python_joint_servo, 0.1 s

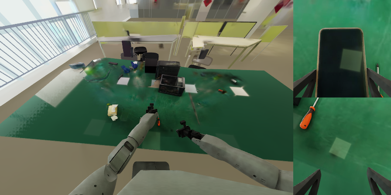R joints -4 -59 53 103 -62 -21 -21, 427 -268 131, 54 19 -82, 34 -94 0, 76. L joints 21 3 -38 -57 47 29 -38, 650 9 81, 56 5 -82, 6 -100 -1, 82. Torso joints -65. Base. Camera 159 60 959, 63 0 -78, 1 -100 0
right.servo_j([-0.075, -1.036, 0.924, 1.796, -1.090, -0.362, -0.375])
right.gripper.move(0.076)
left.servo_j([0.359, 0.053, -0.666, -0.999, 0.822, 0.504, -0.668])
left.gripper.move(0.082)
torso.move(-0.065)
base.move(0.000, 0.000, 0.000)

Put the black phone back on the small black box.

right.gripper.move(0.077)
left.servo_j([0.362, 0.052, -0.671, -0.995, 0.819, 0.507, -0.657])
left.gripper.move(0.041)
